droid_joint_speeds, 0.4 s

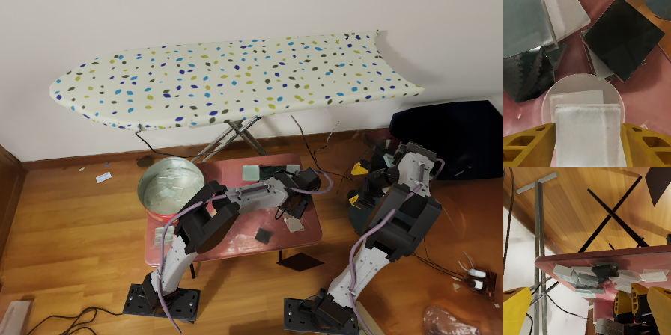R joints -29 118 100 -74 -31 67, 381 -342 114, 22 47 -86, -97 15 -17, 94. L joints -51 126 95 -42 -8 -24, 328 -137 37, 32 -15 -94, -44 -90 -1, 50. Camera -98 -18 868, 57 3 -82, 8 -100 2

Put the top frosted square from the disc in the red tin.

[0.00, 0.00, 0.00, 0.00, 0.00, 0.00, 0.00, 0.15, -0.43, -0.22, -0.19, 0.05, 0.10, 0.51]
